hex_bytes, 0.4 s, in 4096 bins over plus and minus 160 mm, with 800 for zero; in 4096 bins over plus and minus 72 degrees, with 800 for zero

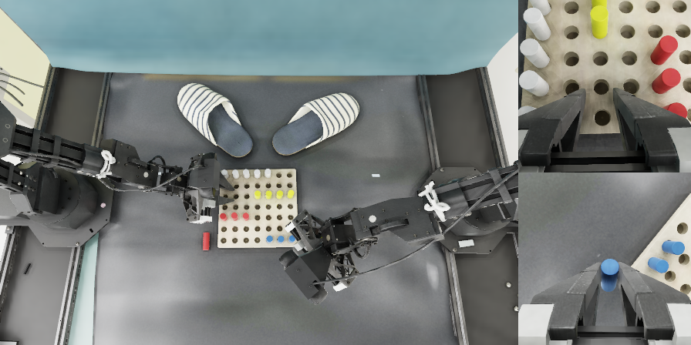R 78 692 29, -38 90 -21, -64 -9 77, 12. L -84 754 182, 70 71 0, 0 0 -100, 22. Camera 783, -1 95 30, 100 1 0

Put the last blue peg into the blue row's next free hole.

965A8190C69B9EAA61FFF81080180180B8007FBAB6
